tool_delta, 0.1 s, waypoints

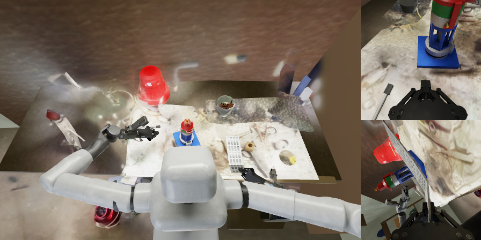R 314 1030 306, -69 36 63, -1 86 -50, 3. L -142 1012 525, 82 50 28, 33 0 -95, 0. Camera 1135, -1 86 52, 100 1 0

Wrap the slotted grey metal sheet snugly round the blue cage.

R502498504501499496497 L501501499500499500500
